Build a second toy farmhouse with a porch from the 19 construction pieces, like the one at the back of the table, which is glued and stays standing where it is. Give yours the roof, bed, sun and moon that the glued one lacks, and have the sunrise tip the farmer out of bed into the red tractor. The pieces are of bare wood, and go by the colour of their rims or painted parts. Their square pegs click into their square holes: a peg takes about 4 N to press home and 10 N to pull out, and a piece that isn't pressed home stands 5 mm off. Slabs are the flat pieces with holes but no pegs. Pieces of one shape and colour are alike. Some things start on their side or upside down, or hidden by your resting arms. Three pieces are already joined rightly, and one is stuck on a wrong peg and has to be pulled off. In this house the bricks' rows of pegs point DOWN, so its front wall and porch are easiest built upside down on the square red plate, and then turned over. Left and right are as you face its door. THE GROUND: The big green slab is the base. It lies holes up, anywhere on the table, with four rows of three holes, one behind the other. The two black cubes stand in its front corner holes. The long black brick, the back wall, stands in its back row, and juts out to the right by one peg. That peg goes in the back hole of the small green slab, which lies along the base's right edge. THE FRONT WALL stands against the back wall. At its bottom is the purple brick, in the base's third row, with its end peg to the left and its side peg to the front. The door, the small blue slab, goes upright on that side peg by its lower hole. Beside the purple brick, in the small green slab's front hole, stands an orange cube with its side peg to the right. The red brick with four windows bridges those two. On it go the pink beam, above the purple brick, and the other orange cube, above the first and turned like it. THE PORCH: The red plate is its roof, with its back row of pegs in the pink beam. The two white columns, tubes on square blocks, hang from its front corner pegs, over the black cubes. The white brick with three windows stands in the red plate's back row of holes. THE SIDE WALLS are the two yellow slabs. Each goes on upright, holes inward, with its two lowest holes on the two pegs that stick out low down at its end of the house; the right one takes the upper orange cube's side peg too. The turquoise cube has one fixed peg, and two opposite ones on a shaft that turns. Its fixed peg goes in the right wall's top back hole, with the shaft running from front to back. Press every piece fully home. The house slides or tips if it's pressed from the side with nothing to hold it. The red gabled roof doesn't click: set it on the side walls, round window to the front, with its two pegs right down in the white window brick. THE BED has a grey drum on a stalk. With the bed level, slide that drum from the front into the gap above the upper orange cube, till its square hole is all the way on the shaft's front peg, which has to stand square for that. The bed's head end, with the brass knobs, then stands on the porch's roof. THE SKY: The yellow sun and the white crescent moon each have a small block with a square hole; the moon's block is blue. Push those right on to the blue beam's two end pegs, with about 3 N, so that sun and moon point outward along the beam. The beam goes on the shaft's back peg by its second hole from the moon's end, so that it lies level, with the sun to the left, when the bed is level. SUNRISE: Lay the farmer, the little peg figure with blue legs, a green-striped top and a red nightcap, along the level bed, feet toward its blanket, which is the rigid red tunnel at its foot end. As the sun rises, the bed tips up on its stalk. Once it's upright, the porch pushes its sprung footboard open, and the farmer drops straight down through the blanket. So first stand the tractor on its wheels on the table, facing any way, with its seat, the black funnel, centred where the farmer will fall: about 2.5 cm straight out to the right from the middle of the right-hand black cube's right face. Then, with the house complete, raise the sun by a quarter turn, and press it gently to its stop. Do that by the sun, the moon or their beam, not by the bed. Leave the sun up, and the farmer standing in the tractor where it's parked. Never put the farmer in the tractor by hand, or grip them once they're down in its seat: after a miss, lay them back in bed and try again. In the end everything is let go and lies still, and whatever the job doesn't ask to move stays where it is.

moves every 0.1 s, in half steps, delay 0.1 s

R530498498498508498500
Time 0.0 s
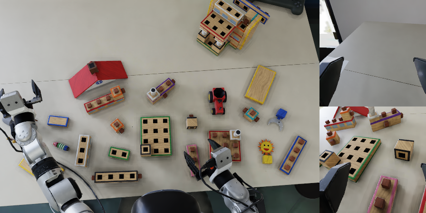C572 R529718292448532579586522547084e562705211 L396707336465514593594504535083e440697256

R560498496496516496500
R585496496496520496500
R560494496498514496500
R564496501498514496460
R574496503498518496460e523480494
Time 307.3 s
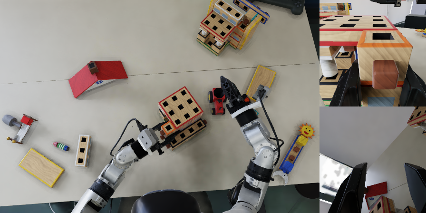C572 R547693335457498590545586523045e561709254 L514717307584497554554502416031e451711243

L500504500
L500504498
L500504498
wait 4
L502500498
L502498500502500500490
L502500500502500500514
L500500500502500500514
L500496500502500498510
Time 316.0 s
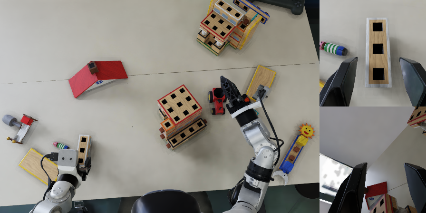C572 R547693335457498590545586523045e561709254 L443725287506569573600501491050e425667219

L501524510
L501526508494498496500
L500522502494498498500
L500520498494498498500
L502518502
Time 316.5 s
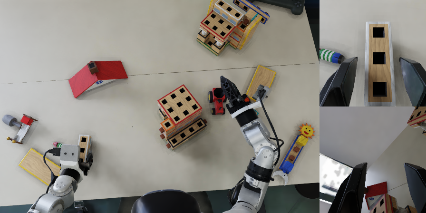C572 R547693335457498590545586523045e561709254 L443729290506569572600500492050e424670222

L501514508
L501516508
L500516506
L500510504498502500467
L500506500498502500467
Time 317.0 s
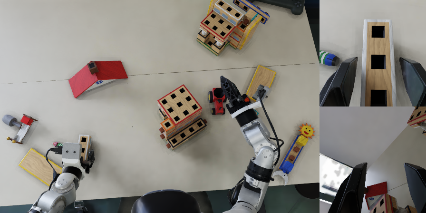C572 R547693335457498590545586523045e561709254 L444731292507569572600498492044e424674223

L502500502500502500479
L502500502500502502487
L502500502500502502487
L502500502500500500487
hold
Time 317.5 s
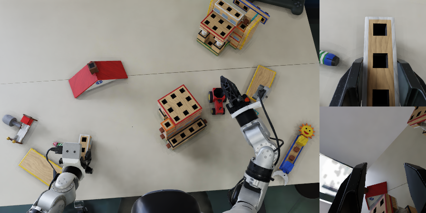C572 R547693335457498590545586523045e561709254 L444732292507570571600498492031e424674224

hold
hold
hold
L500474498
L500448498
L535418515507510490490
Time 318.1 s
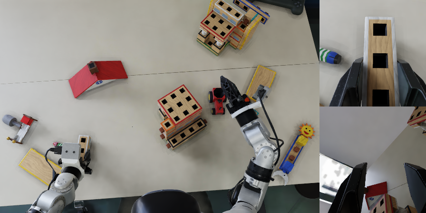C572 R547693335457498590545586523045e561709254 L442731290506572569600499492031e424673224

L573390545522518478490
L590392555528522470490
L587408549528522468490
L585426542525522466490
L583436540523522464490
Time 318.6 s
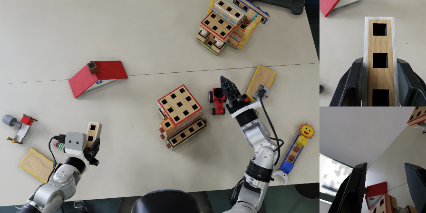C572 R547693335457498590545586523045e561709254 L456712299525559577597486479031e424665227

L580452532516524467490e496534530
L573472521508524473490e496564526
L557492514499522482490
L555488518499522492490
L559480522502526496490
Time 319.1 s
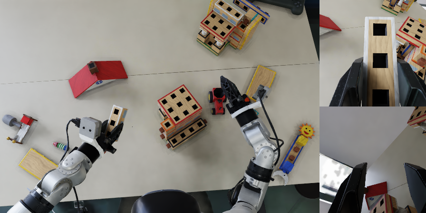C572 R547693335457498590545586523045e561709254 L474700306552540576585469458031e424673235

L561478523502526496490
L561482523500528502490
L563482523498530506490
L559484520497528508490
L561488521495526514490
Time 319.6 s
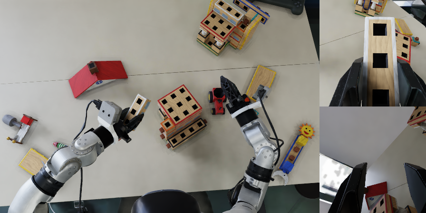C572 R547693335457498590545586523045e561709254 L489694311568537563573470438031e428679249

L565488521495524518490e546500584
L557486522497520518490e549494576
L555494520494518522490
L561494523496518524490
L563494521496516522490
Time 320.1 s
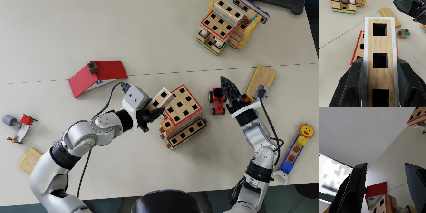C572 R547693335457498590545586523045e561709254 L506691315574549546562477425031e439677266

L557512514496512528490
L553516510498512530490
L546516507500510528490
L530516506501506520490e546496523
L518520501501504514490e533508512
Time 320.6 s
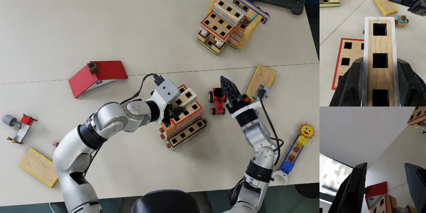C572 R547693335457498590545586523045e561709254 L517695316568564537557486419031e451672276

L516510501503504508490
L512502505506502506490
L514502501506504504490
L514502501506504506490
L514500501506504504490
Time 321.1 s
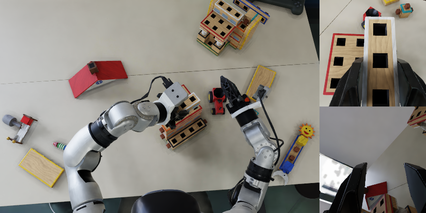C572 R547693335457498590545586523045e561709254 L520700316564569534556489418031e456674278

L514500501504504504490
L512498503504502504490
L510492503
L508488505
L506486504
